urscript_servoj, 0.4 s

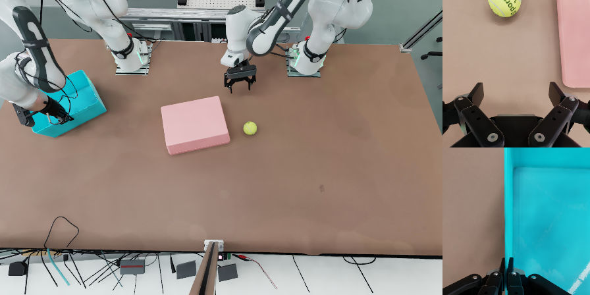R joints 10 7 -34 -142 -1 145 34, 410 -723 91, -9 -6 -99, -83 -55 11, 5. L joints -25 6 -38 -140 38 140 -103, 258 117 119, 31 12 -94, 16 -98 -8, 88. Camera 839 30 935, -32 0 -95, -2 100 0
servoj([0.1790, 0.1222, -0.5936, -2.4757, -0.0242, 2.5257, 0.5922]) # right
rq_move(240) # right
servoj([-0.4416, 0.0976, -0.6672, -2.4520, 0.6583, 2.4510, -1.7909]) # left
rq_move(0) # left

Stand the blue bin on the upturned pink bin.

servoj([0.1871, -0.0657, -0.5967, -2.4366, -0.1731, 2.3191, 0.6937]) # right
rq_move(255) # right
servoj([-0.2769, 0.1022, -0.6030, -2.4290, 0.3176, 2.5321, -1.3276]) # left
rq_move(1) # left
